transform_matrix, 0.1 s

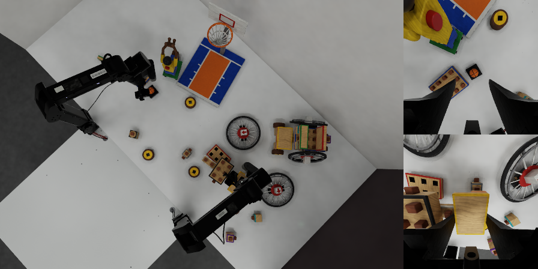R 293 -355 91, -1 0 -100, 16 -99 0, 63. L 316 224 111, 20 -13 -97, -59 -81 -1, 69. Camera 244 -179 1233, 8 7 -99, 71 -70 0
right matrix: 0.987 0.159 -0.013 0.293 0.159 -0.987 -0.002 -0.355 -0.013 0.000 -1.000 0.091; gripper: 0.063
left matrix: 0.785 -0.588 0.197 0.316 -0.573 -0.809 -0.132 0.224 0.237 -0.010 -0.972 0.111; gripper: 0.069

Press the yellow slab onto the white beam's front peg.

right matrix: 0.987 0.162 -0.018 0.292 0.162 -0.987 0.002 -0.357 -0.018 -0.005 -1.000 0.083; gripper: 0.022
left matrix: 0.785 -0.588 0.196 0.316 -0.573 -0.809 -0.131 0.224 0.235 -0.010 -0.972 0.111; gripper: 0.068
